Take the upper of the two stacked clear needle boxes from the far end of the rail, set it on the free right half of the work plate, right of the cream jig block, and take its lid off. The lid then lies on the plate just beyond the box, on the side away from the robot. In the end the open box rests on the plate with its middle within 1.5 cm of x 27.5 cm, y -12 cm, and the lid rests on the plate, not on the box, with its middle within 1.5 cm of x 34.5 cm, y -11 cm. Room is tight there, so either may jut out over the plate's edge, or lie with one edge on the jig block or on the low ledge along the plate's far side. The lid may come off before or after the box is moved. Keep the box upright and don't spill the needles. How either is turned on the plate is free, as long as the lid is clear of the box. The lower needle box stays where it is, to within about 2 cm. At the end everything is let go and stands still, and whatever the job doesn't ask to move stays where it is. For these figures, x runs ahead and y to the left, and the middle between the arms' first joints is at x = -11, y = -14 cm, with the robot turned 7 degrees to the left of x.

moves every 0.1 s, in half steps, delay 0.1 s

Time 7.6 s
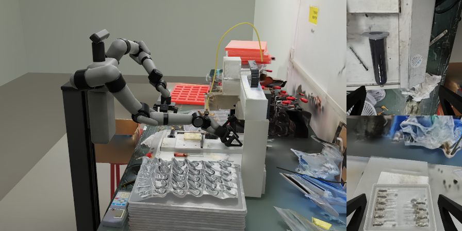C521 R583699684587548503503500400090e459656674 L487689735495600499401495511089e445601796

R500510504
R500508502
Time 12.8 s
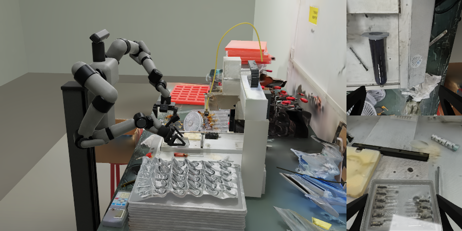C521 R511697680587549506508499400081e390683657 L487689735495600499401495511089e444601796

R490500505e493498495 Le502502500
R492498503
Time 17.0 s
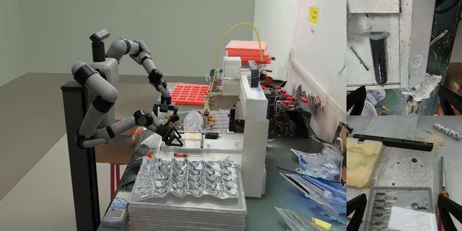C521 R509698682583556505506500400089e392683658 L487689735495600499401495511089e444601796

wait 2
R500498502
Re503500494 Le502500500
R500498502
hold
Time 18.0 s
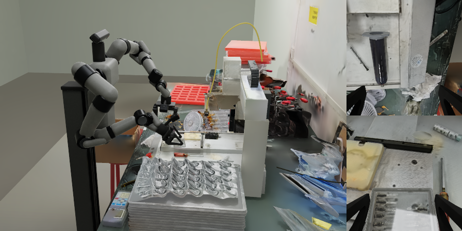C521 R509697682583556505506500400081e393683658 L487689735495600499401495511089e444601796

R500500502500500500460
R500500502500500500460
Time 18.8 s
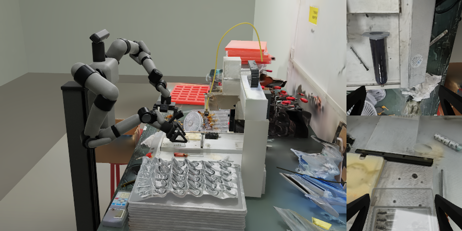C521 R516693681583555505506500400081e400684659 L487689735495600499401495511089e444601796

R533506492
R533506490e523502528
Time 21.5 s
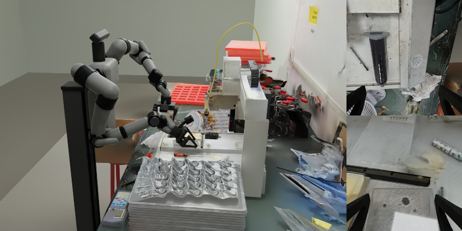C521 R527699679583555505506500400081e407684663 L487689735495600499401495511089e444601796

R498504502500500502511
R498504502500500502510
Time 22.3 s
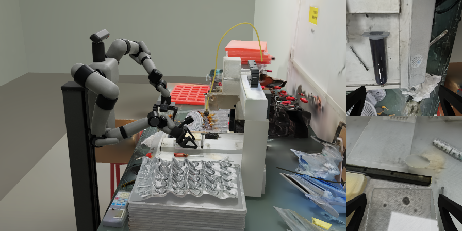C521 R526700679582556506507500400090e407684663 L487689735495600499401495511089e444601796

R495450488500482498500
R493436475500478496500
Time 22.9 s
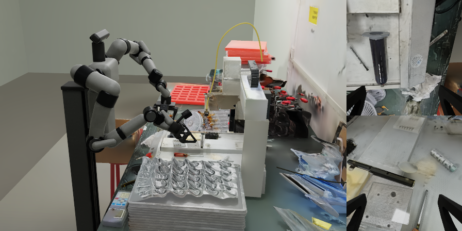C521 R521688670579556525529503404090e408681640 L487689735495600499401495511089e444601796

R494482483496494498500
R497486492500496498500
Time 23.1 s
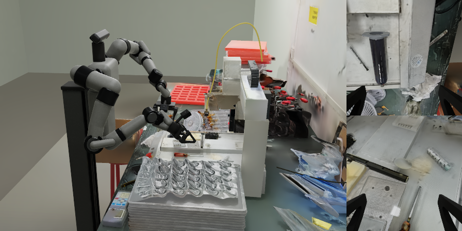C521 R520687668578557526531502405090e409678632 L487689735495600499401495511089e444601796

R499486490498496496500
R499486490
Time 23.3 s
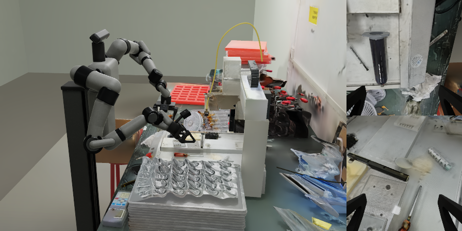C521 R520686667578557527532502405090e409676628 L487689735495600499401495511089e444601796

R499486490498496496500
R501486492
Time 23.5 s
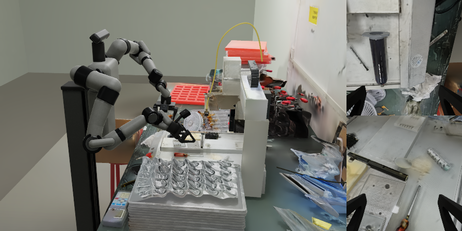C521 R520686666577557528533501406090e409674625 L487689735495600499401495511089e444601796

R502488496
R502490498
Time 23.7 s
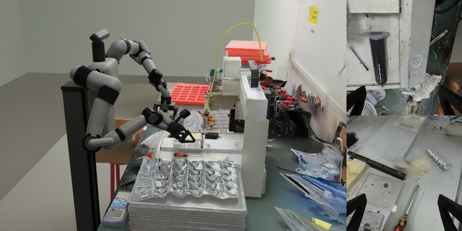C521 R520685666577557528534501406090e409673624 L487689735495600499401495511089e444601796

R502492500
R502490500
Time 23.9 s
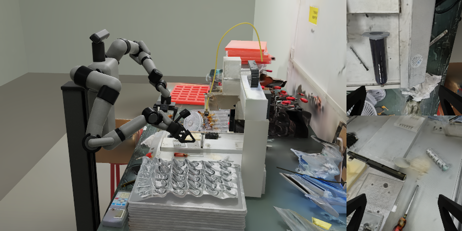C521 R520686666577557528534500406090e409673624 L487689735495600499401495511089e444601796

R502490500
R502490500
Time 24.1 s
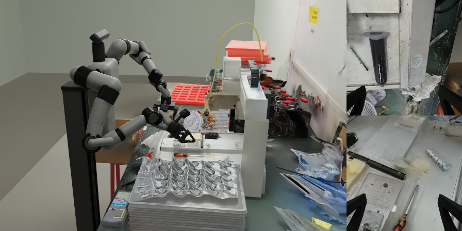C521 R520685666577557528534500406090e409673623 L487689735495600499401495511089e444601796

R502492500
R502496500
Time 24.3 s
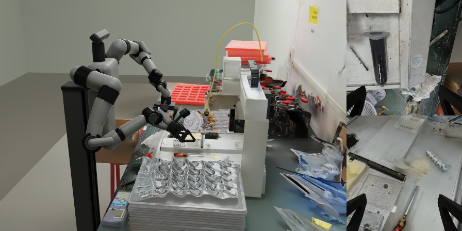C521 R520685666578556528534500406090e409673623 L487689735495600499401495511089e444601796

hold
hold
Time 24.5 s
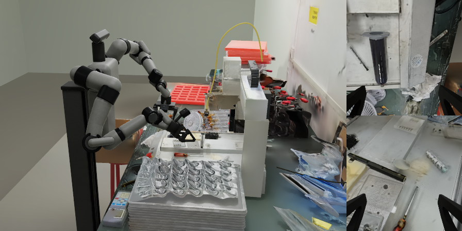C521 R520684666578556528534500406090e409673623 L487689735495600499401495511089e444601796

hold
hold
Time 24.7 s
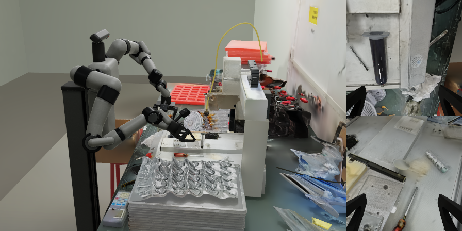C521 R520684666578556528534500406090e409673623 L487689735495600499401495511089e444601796

hold
hold
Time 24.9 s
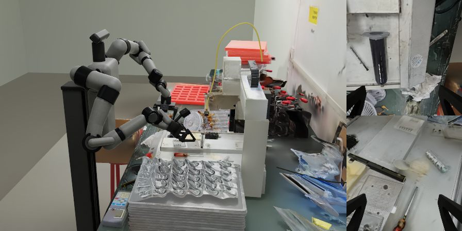C521 R520684666578556528534500406090e409673623 L487689735495600499401495511089e444601796

hold
hold
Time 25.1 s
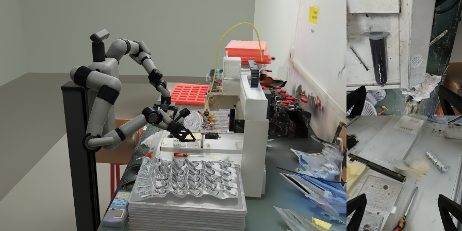C521 R520684666578556528534500406090e409673623 L487689735495600499401495511089e444601796

hold
hold
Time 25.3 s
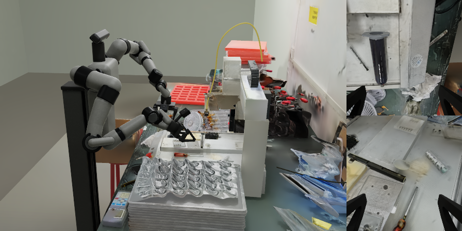C521 R520684666578556528534500406090e409673623 L487689735495600499401495511089e444601796

hold
hold
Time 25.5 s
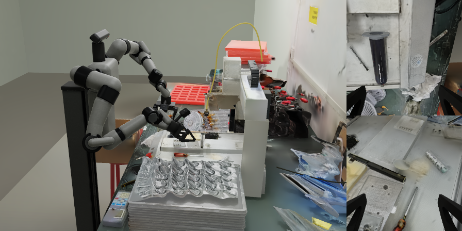C521 R520684666578556528534500406090e409673623 L487689735495600499401495511089e444601796

hold
hold
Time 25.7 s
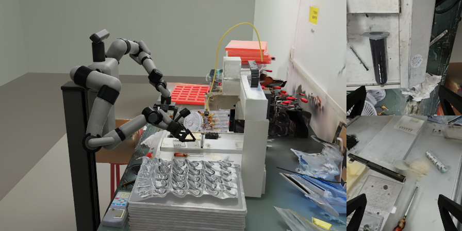C521 R520684666578556528534500406090e409673623 L487689735495600499401495511089e444601796

done
